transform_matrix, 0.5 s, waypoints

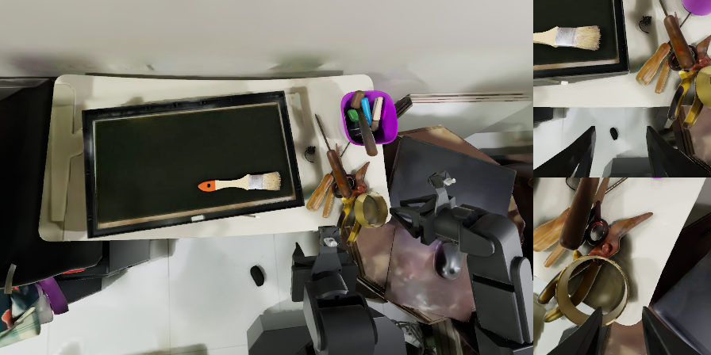R 581 -59 173, 38 41 -83, 38 -89 -26, 36. L 521 174 249, 57 -3 -82, -3 -100 2, 46. Camera 562 302 768, 18 -11 -98, -9 -99 10
right matrix: 0.843 0.379 0.383 0.581 0.214 -0.888 0.408 -0.059 0.494 -0.262 -0.829 0.173; gripper: 0.036
left matrix: 0.824 -0.027 0.566 0.521 -0.012 -0.999 -0.031 0.174 0.566 0.018 -0.824 0.249; gripper: 0.046

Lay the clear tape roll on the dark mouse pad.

right matrix: 0.838 0.380 0.391 0.594 0.217 -0.890 0.401 -0.050 0.500 -0.252 -0.828 0.153; gripper: 0.035
left matrix: 0.821 -0.017 0.570 0.523 -0.013 -1.000 -0.011 0.180 0.571 0.001 -0.821 0.251
